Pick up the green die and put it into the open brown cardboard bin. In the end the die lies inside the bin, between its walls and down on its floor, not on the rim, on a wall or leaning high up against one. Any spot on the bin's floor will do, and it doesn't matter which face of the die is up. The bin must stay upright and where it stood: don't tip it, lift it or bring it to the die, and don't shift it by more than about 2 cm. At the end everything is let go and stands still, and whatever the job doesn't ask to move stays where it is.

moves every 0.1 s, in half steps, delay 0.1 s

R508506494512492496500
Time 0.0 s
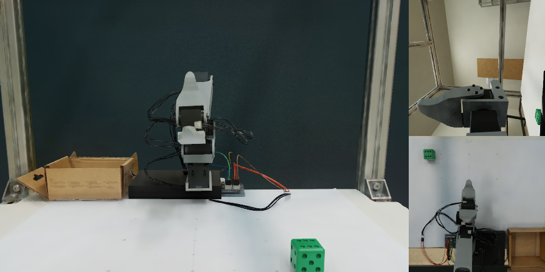C508 R497504350493473404497404527077

R518514490526482492500
R522510490526478492492
R524510488528478492492
R524512488528480492490
R524512488530482492493
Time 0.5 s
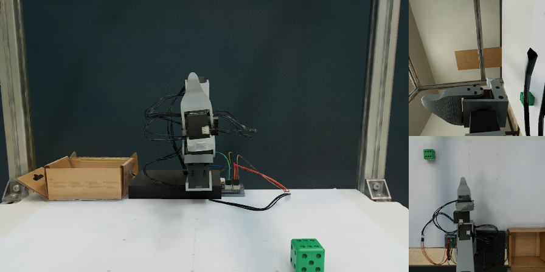C508 R501508347506501400489401499070

R524516486534482494492
R524514486532484496494
R526516488534484496492
R526516488536486496494
R526516488536488498492
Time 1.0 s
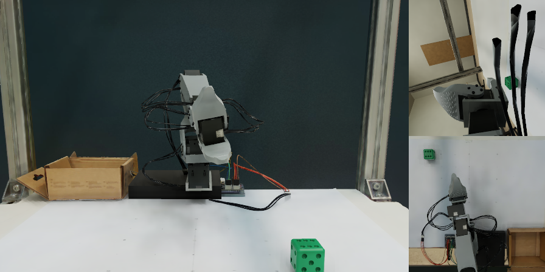C508 R506513344518529406486406468060

R526516488534488500494
R526518488536490502492
R526518488538492502494
R526516488536492502492
R526516488536494504494
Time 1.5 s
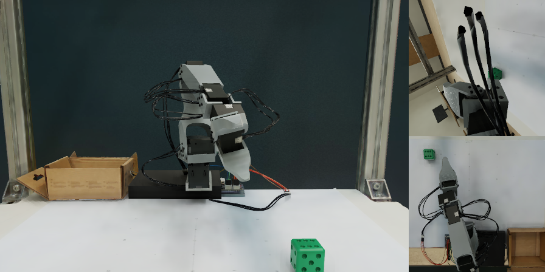C508 R512518340524562425490425434049

R526518488536494506500
R528516488534494506500
R528516488536496508500
R526518488536498510500
R526516490532498508500
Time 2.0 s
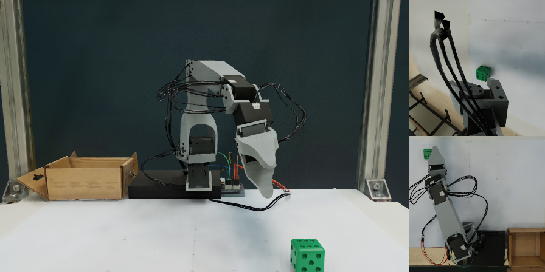C508 R517522337521584449495449414045

R524512492526498508500
R518508494516498504500
R514506496512498504500
R514508498516500506500
R516508496516500506500
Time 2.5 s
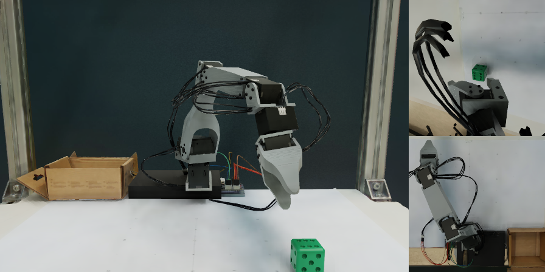C508 R521525335514594469497469405045

R512506498508498504500
R512506498508498504500
R514508498514500506500
R514508498512500504500
R510502500
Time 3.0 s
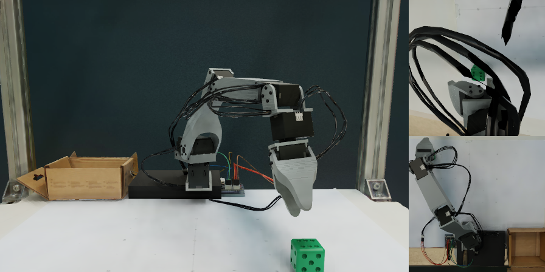C508 R523527333510597478497479402045

R508500502
R508502504
R506502504
R506502504
R506502504
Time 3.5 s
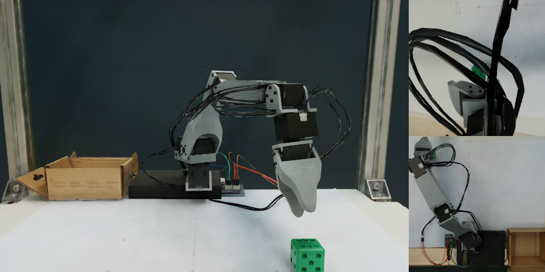C508 R523527333510597478497479402045

R504502502
hold
hold
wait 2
R502514498506498504500
R502524496512496508500
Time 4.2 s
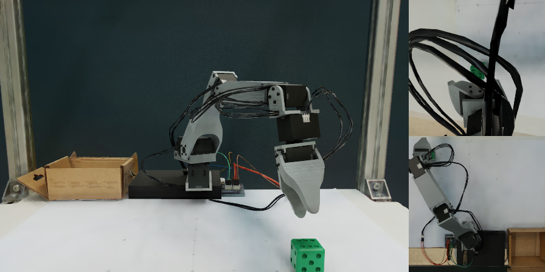C508 R524528333509598481498481402045

R502520498510496506500
R502514498506498504500
R500514500506496504500
R500514500506496504500
R500510500
